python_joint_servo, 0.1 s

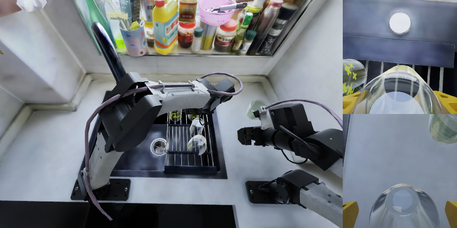R joints 21 47 25 -39 9 13, 200 -257 75, 50 4 -86, 10 -99 1, 86. L joints -55 128 98 -44 -25 -57, 335 -49 47, 49 4 -87, 9 -100 0, 57. Camera -20 59 584, 51 1 -86, 2 -100 0
right.servo_j([0.365, 0.817, 0.440, -0.688, 0.150, 0.228])
right.gripper.move(0.086)
left.servo_j([-0.964, 2.234, 1.709, -0.774, -0.439, -0.991])
left.gripper.move(0.057)

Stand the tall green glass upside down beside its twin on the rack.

right.servo_j([0.348, 0.803, 0.399, -0.664, 0.127, 0.225])
right.gripper.move(0.083)
left.servo_j([-0.965, 2.244, 1.701, -0.770, -0.435, -0.993])
left.gripper.move(0.042)
